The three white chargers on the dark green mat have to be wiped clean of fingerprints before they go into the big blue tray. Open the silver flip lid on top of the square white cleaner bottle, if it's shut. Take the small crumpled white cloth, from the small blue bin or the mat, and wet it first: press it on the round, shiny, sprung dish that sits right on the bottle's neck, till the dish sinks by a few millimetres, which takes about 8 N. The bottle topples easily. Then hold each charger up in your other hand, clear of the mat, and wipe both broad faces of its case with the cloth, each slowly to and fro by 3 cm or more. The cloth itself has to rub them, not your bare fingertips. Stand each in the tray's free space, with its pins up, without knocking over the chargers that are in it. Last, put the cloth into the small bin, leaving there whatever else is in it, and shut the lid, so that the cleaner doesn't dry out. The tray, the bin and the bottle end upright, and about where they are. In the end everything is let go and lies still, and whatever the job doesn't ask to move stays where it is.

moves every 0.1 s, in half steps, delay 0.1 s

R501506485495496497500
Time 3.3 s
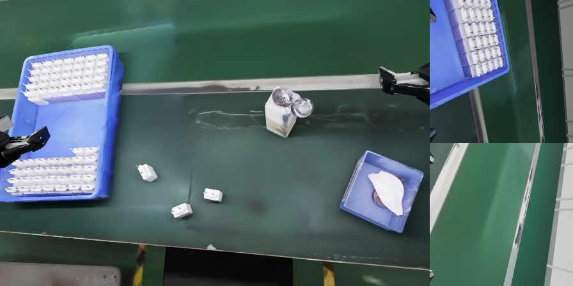C570 R563621326474558578595500531106e550605209 L371624311526560576595498469107e366613197

R503514471490490492500
R507524450483484485491
R508530435478482482491
R509532429478480480487
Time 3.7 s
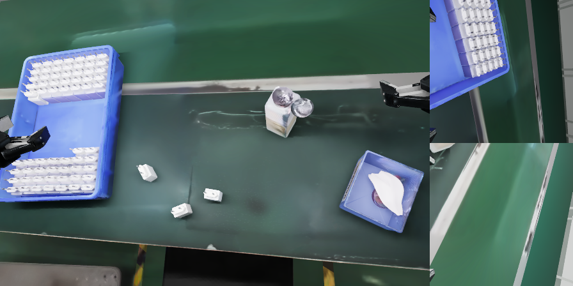C570 R564625319472566570592497539102e555601204 L371624311526560576595498469107e366613197

R509534429477478478491
R507524454485488487495
R505522452483488487492
R504526438480482483493
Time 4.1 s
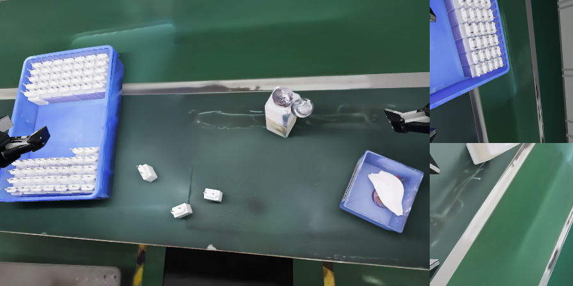C570 R565630307473577557586492551091e561594197 L371624311526560576595498469107e366613197

R506520456485486487495
R505524452483486487492
R507528440480482483493
R503522455486488489495
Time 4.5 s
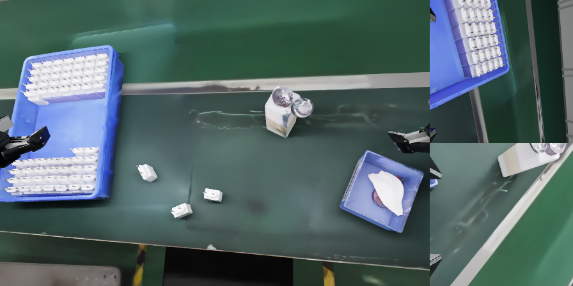C570 R566634297476586545579490561082e564587192 L371624311526560576595498469107e366613197

R503522453484486489492
R507526440480480483492
R505520454485486487495
R503522451483488487492
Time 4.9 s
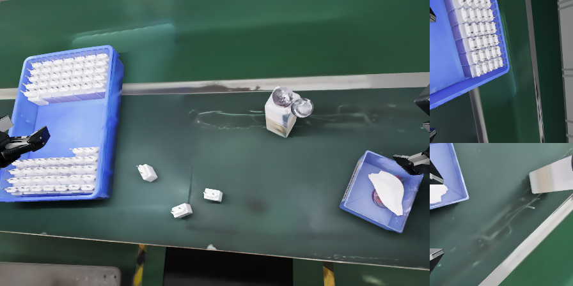C570 R567639287480592532570491570073e567580188 L371624311526560576595498469107e366613197

R507526440480482483493
R501522455486486489495
R503522453484486489492
R504522446481484485493
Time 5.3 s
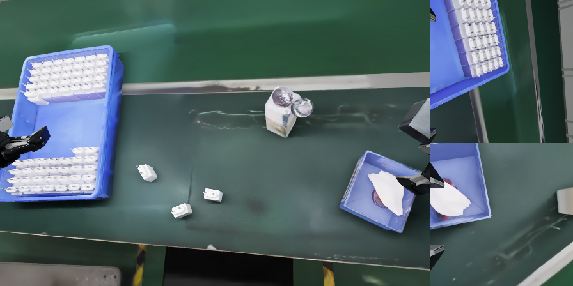C570 R568643278486597520562492578065e569575185 L371624311526560576595498469107e366613197

R503520453486488489495
R501518461488488492492
R503516465488488492493
R502514469488490492495
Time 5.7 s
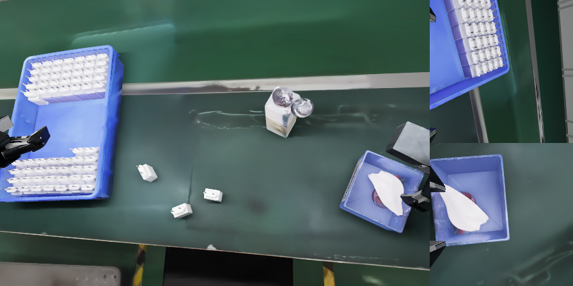C570 R569646270492599511555495583058e570571184 L371624311526560576595498469107e366613197

R501510473491492494500
R500508478493494495500
R499506486495496497500
R500504490497496496500
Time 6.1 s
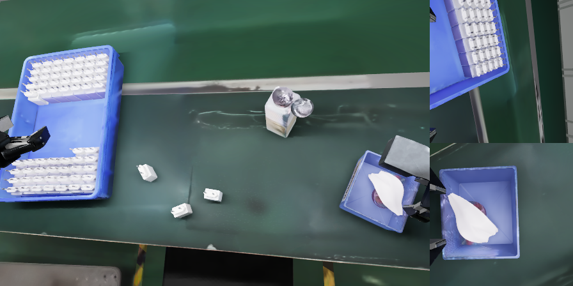C570 R570648264497600504550498586053e571568183 L371624311526560576595498469107e366613197

R500506488495496497500
R499506486495496497500
R499506486495496497500
R499506486495496497500
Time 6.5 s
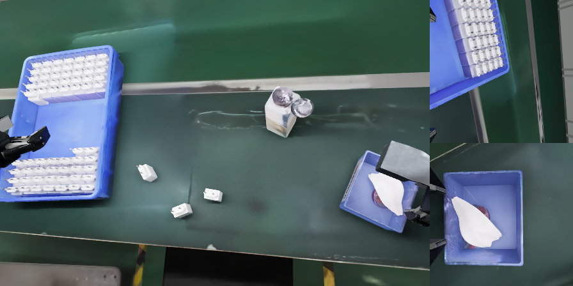C570 R570649262499600502548499588053e571567183 L371624311526560576595498469107e366613197

R498504492
R497502496
hold
hold
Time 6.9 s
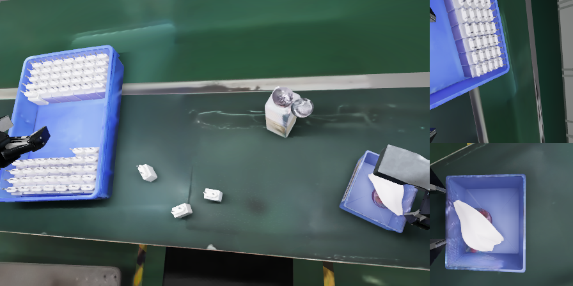C570 R570650261500600500547500588053e572566184 L371624311526560576595498469107e366613197

R487520498
R477538498
R479546498
R488546500
R494546501
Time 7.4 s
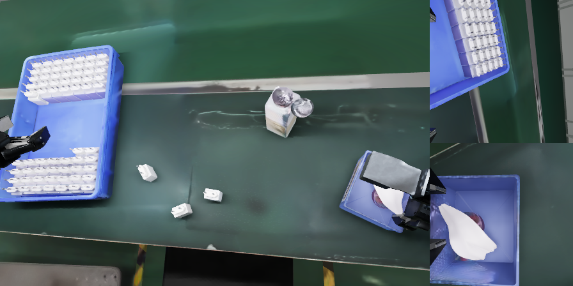C570 R567656261500600500547500588053e572568185 L371624311526560576595498469107e366613197

R498546500
R500542500
R500540502
R499522504
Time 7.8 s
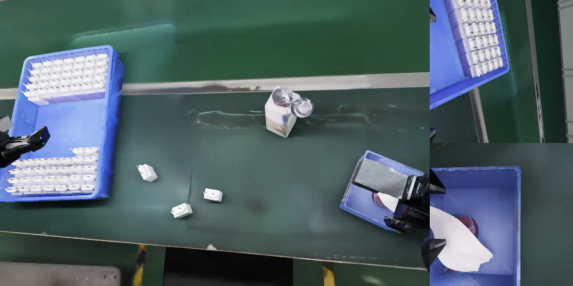C570 R566667260500600500547500588053e572570188 L371624311526560576595498469107e366613197

R504506511
R508498519
R506494519499486494493
R499490516496470489493
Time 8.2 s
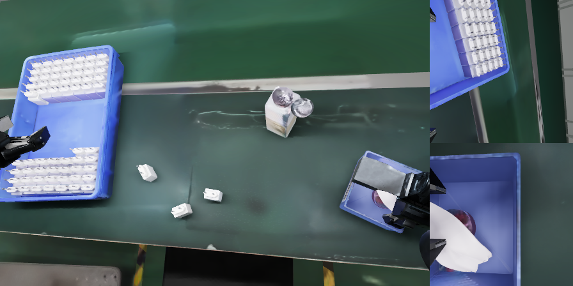C570 R567668262501600499546500589052e573571191 L371624311526560576595498469107e366613197

R496488513495464487489
R496488511495464487492
R497494505495464487488
R496500503495462487491
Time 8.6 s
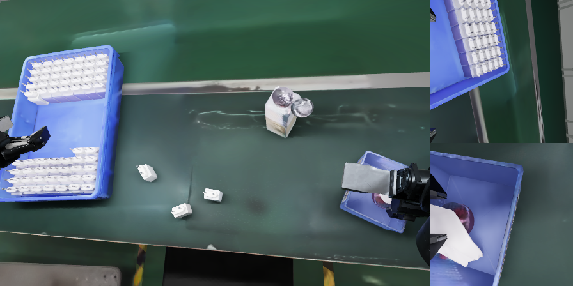C570 R567666265511599498523499597040e577565198 L371624311526560576595498469107e366613197

R496506499497464486485
R495506497497464486489
R497506494499464486483
R499506496501466485488
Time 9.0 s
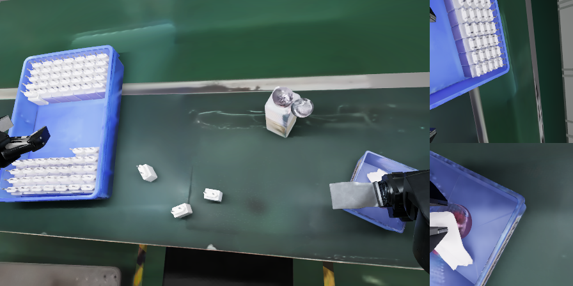C570 R567667265522598502496499600023e579559204 L371624311526560576595498469107e366613197

R498508490499480494486
R497504494498490500491
R499502496498496500488
R499502496500500500490
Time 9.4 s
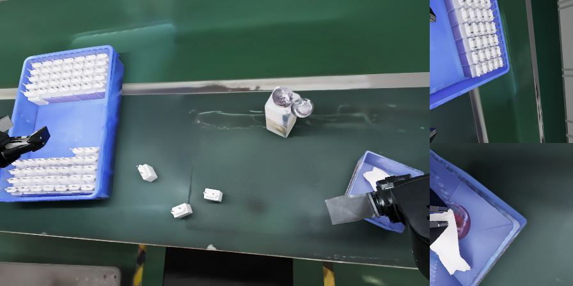C570 R566667264526597505483500599011e580556208 L371624311526560576595498469107e366613197

R500502498500500500491
R500502498500500500491
hold
hold
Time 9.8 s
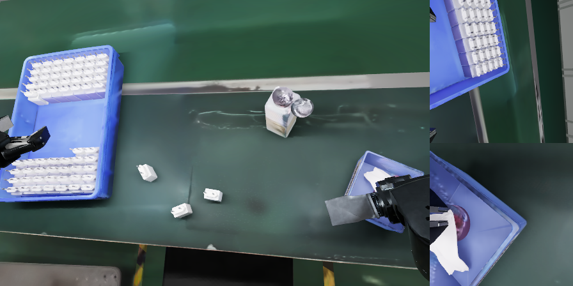C570 R566668264526597505483500598010e580556208 L371624311526560576595498469107e366613197

hold
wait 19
R500482500
R500478500
R499468494
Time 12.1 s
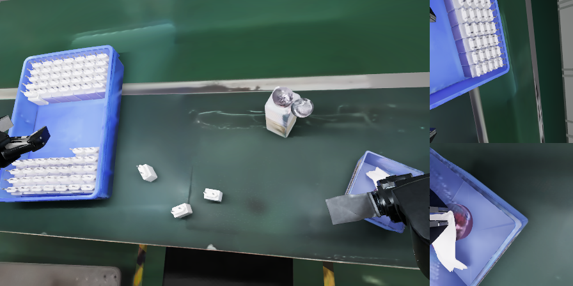C570 R567666265526596505483499599010e579556205 L371624311526560576595498469107e366613197

R497448494498502502491 L507504497496504503500
R496430503501506504492 L515510493493506505500
R497430507503506506492 L519510492493506505500
R492430510503508507492 L526512489491510508493e465486509
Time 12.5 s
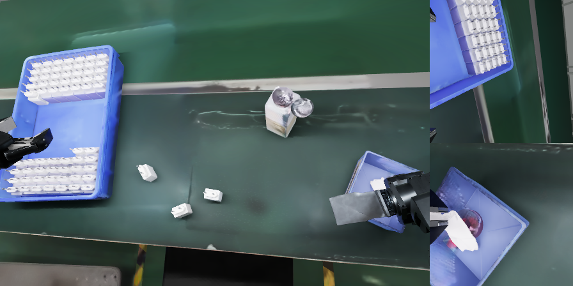C570 R566655263524597503484501599009e577558194 L373625310526563573594499467107e363612198

R490428510502512510492 L532516486488514512493e454484517
R487426515502512512492 L533520481484514513494
R480428522503512514492 L537518483484514513494
R471430528503514514492 L538516485486516513495
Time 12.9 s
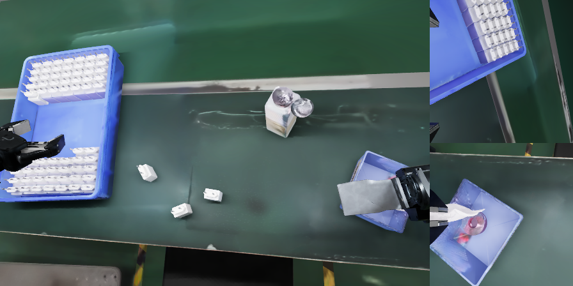C570 R563642264516599499493502600009e575560186 L379629306527572564591502459099e356609201

R467434531504514511492 L538516486488516512500
R456448535504512511492 L538518485486514513494
R444460539503510514492 L539518482484514513495
R438468539502508512492 L528516484483512516500e401428589
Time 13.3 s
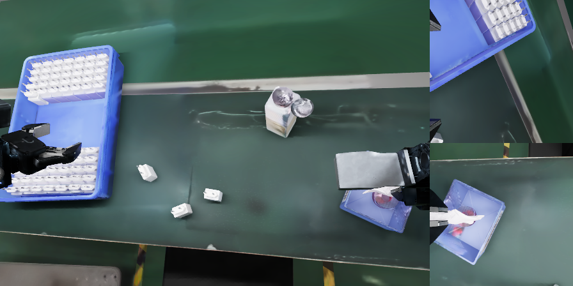C570 R554631268505600498504502600009e575561190 L388633303528579555586505449093e348606209

R439472540502510510492 L526514485479512518495e412426605
R434474539502508512492 L533514479478516521495e428430614
R437474541502508510492 L534514477478518521500e449440616
R439474540502508510492 L535516479478518521494e471452612
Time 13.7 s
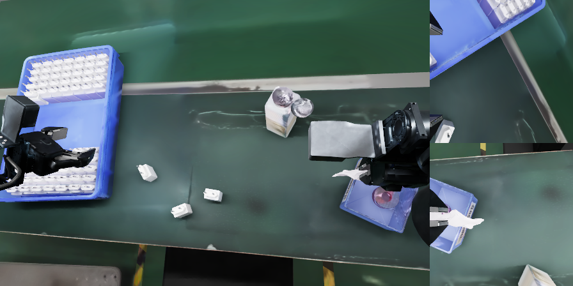C570 R541627274495600497513504599009e579557204 L394637299526586544581506441087e338598221

R441470542504508509492 L531520484481516520495e487462600
R443470544503508507492 L531520490485516515500
R446468547503510506492e485388599 L534520487484516513495
R442468548503510507492e477416590 L535518489486516513495e511472575
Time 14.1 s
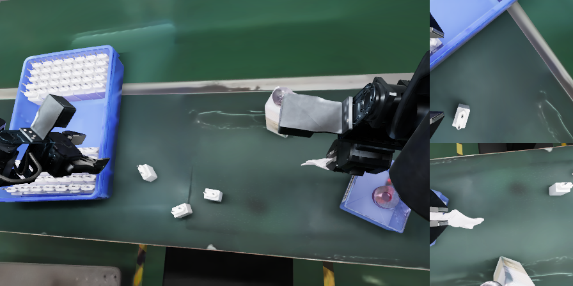C570 R529625279485599496520506598009e580543220 L400641295520593531574507433083e335591238

R439478540502508508492 L536518487486514513500e513470575
R443484540500510510492 L530518488487514515494
R444484546500510510492 L534520487484516513495
R446484547500510510492 L536520487486516513500
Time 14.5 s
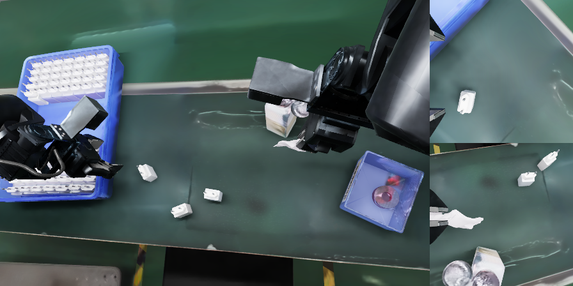C570 R515619288476597499530508595009e575530236 L408645291512598517565505424076e340587253

R459490551500508510492 L532518488488514512495e531474563
R475496550500508510492 L526514489490512510500e523468557
R484498542500508508492 L517508495494510509500
R486498533499506506492 L517508495493506507500
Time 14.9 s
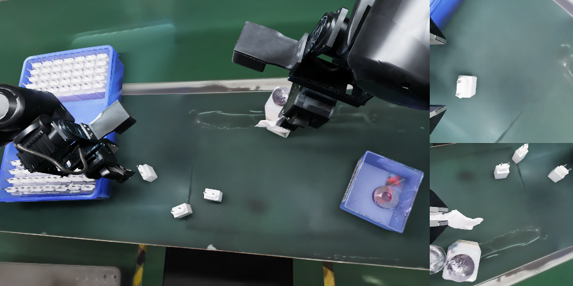C570 R508618297469595500536511593009e571527244 L414649288506600507557503418070e346584265

R487496529501504504492 L513508495493504505500
R491498518 L508504498e505474526
R493498516500500502492 L506504499498504502500e501466526
R493498516501502504492 L503500504501504504500
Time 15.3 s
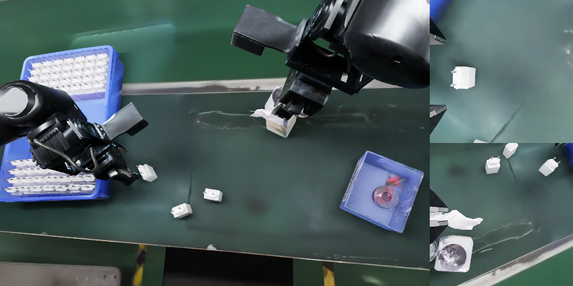C570 R507618302466594501539513591009e570527247 L417650287503600502555500417070e349582269

R493498516 L504502499499504504500
R492498512 L506502499
R492498512500500502492 L506504499498502502500e507482517
R492498514 L506504497496502503500e508478519
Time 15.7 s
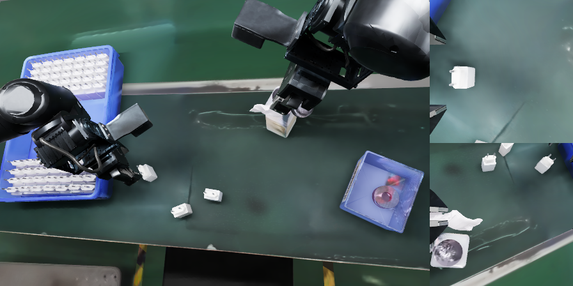C570 R506618305465594502540513591009e569527248 L418651287501600501553500415070e351579272

R494498513500502502492 L504500501
R493496507
R494498503
R494498503
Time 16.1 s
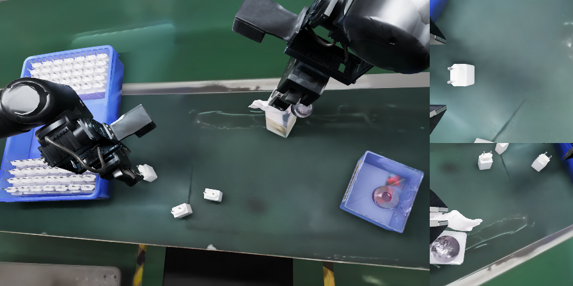C570 R506618306464593502541514590009e568527249 L419651286500600500552500415070e352577275

R496498501
R496496501
R496496501
R496498503
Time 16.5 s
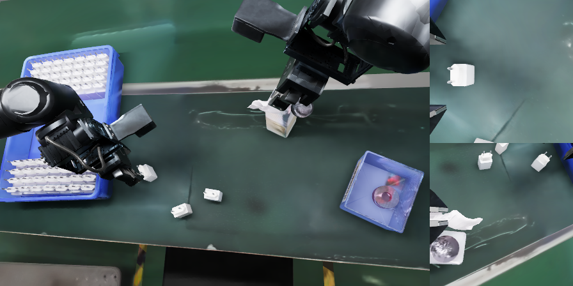C570 R506618306464593502541514590009e568527250 L419651286500600500553500415070e352577275

hold
hold
hold
hold
R503508507497498494492
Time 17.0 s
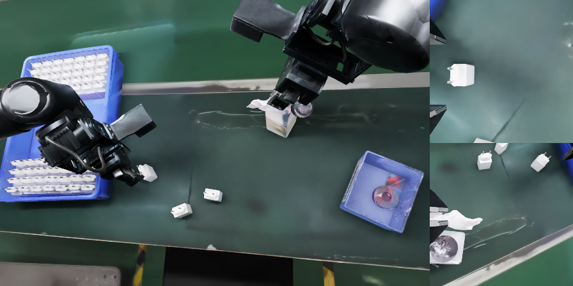C570 R505617307464593502541513590009e568527251 L419651286500600500553500415070e352577275

R507514517493496487492
R514526530490496478492
R515534538488494472492
R515536536488494472492
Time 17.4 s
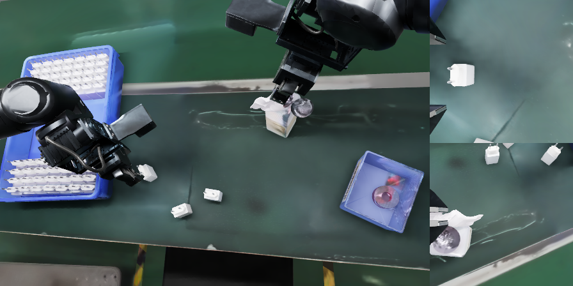C570 R507621311474597497540514591009e561525258 L419651286500600500553500415070e352577275

R512532530489496474492
R510520518493498483492
R506518509496498491492
R508520509497498493492
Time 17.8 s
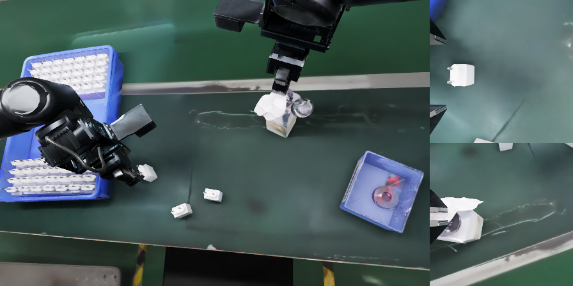C570 R509625317488599490540514591009e550524269 L419651286500600500553500415070e352577275

R505522505497498494492
R504520501
R504520499
R504518499
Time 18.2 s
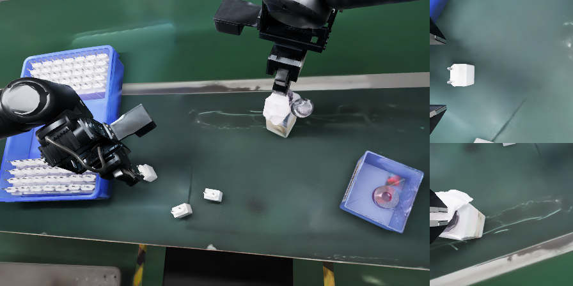C570 R509629318491599489539514591009e548525271 L419651286500600500553500415070e352577275

R506516499
R506518499
R506520497
R506520497
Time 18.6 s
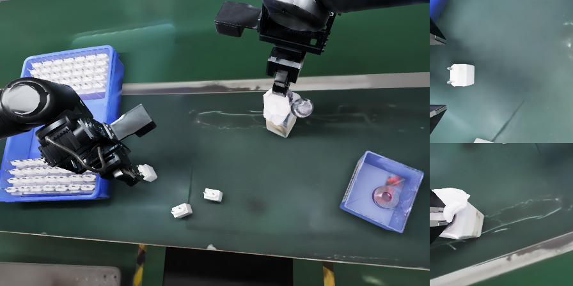C570 R509630318491599489539514591009e548526272 L419651286500600500553500415070e352577275

R507516497
R507514495
R507514495
R507514495
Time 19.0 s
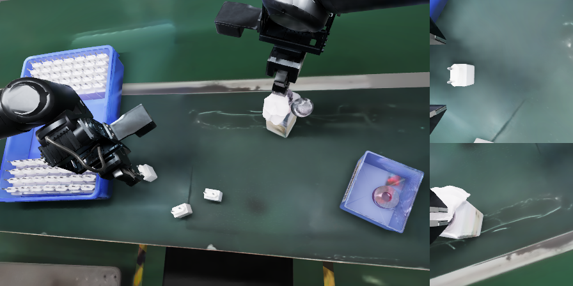C570 R509631319490599489539514591009e548527272 L419651286500600500553500415070e352577275

R507514495
R507514495
R507514495
R507514495
R507514495
R507514495
R507514493
R507514493
R507514495
R507514495
R507514493
R507514493
R507514493
R507492493 L500510500500502500495
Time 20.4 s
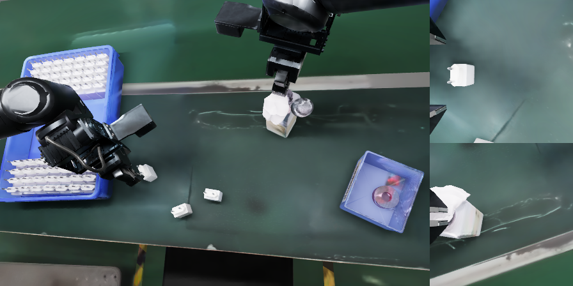C570 R509631319490599489539514591009e548527272 L419651286500600500553500415070e352577275

R505468493 L500520498500502500495
R492458491507488505492 L501534494498502500491
R479460496518478511492 L501540494498502500493e506506499
R472472491521474512492 L501538494498502500492e504500501
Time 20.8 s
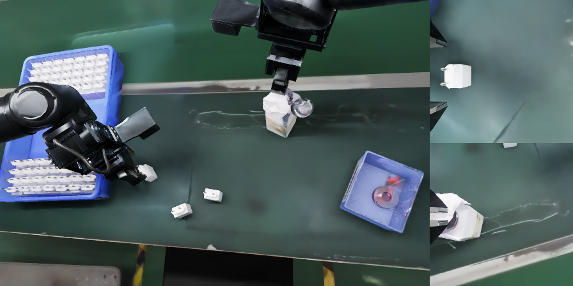C570 R508627318490599490535513593009e549524270 L419655287500600501552501414064e353579274

R471478489521472512492 L498532498500502500495
R471482487521472512492 L500532498500500500495
R471484487521472512492 L499532496
R471486485521472512492 L501532496498500500495e505500503
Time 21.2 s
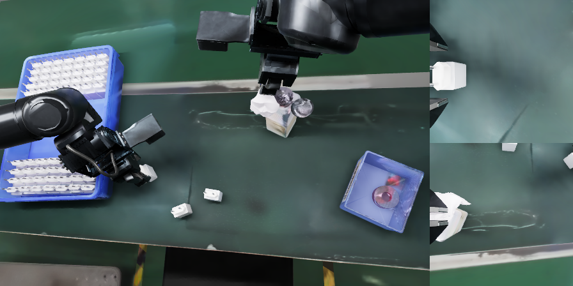C570 R501622316481598504512498599009e557522262 L419663286500600501551501414055e354580274

R471486485521474512492 L501530496e505496505
R471486485521474512492 L498524500
R471486487521472512492 L498520500
R471490487521472512492 L500512498500500500460
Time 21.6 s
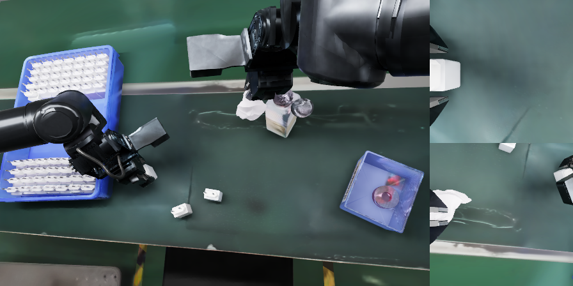C570 R494619313470594514491482598009e562523257 L419668286500600500551500414052e355581274

R471494485519474513492 L499506494500500500460
R470500483518474511492 L499502496500500500460
R471502485520472510492 L500502498500500500464e498486509
R468506482519472513492 L500502498500500500464e498484509
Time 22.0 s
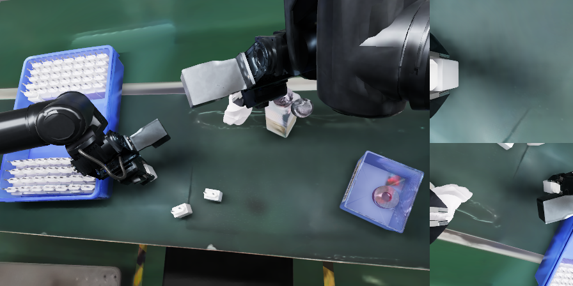C570 R487617312459589521473466590009e566526252 L419669286500600500551500414036e355581274

R470506481517474513492 L498502498500500500464
R470508481517474513492
R468508482519472513492
R470508483518474511492
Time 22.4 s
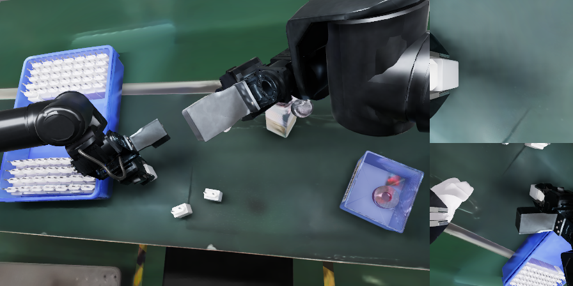C570 R479617308446580524459450576009e568529251 L419669286500600500551500414036e355579275

R471506485518474511492
R471506485519472513492
R470508483518472511492 Le499488506
R470510483518474511492 Le500488508
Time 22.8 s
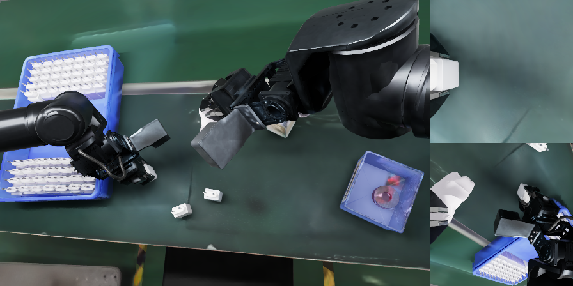C570 R472617306434571523450435557009e568532252 L419669286500600501551500414036e355579275

R466508484518472511492
R468508484518472511492
R466506484518472511492
R467506486516472511492
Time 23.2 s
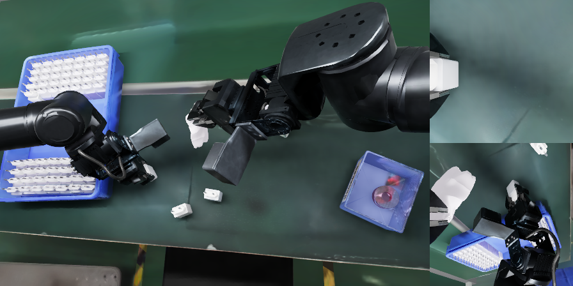C570 R465618303424562518446424535009e566534256 L419669286500600501551500414036e355578276

R471504487516476511492
R480506492511484506492
R484504491509486504492
R483502495509486506492
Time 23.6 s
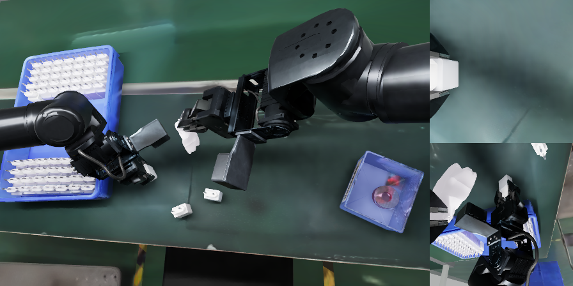C570 R460619300418556512447417518009e563536260 L419669286500600501551500414036e355578276

R485502495507488505492
R489502494507490503492
R491500496507492503492
R491502496505492503492
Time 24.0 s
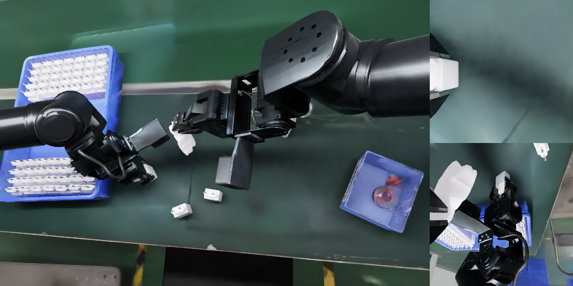C570 R457619299415553508448415510009e561536262 L419669286500600501551500414036e355578276

R489502496505492505492
R489500496505492503492
R495500497
hold
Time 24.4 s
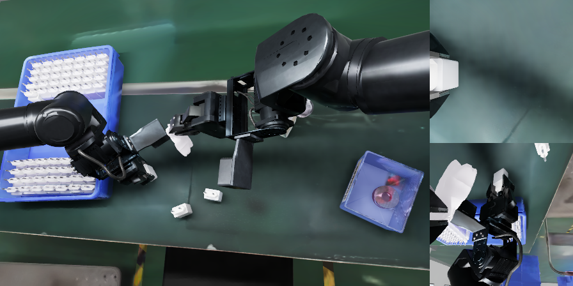C570 R455619298414550505450414504009e559537264 L419669286500600501551500414036e355578276

hold
hold
L500478498
L500454498
L501434506502504498490
